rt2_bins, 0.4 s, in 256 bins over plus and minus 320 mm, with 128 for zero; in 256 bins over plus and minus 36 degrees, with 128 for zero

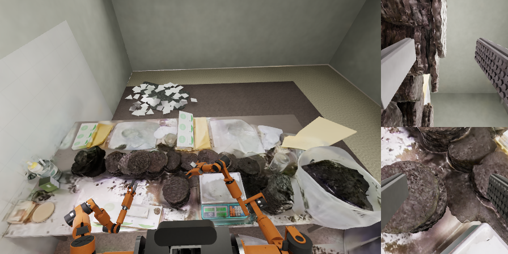R 544 3 369, 42 49 -77, 76 -64 0, 71. L 548 428 200, 98 -18 -1, 1 0 100, 56. Camera -60 -20 1447, 69 0 -73, -3 -100 -3

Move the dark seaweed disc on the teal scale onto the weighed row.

1 128 128 128 128 128 128 0 128 128 128 128 128 128 50
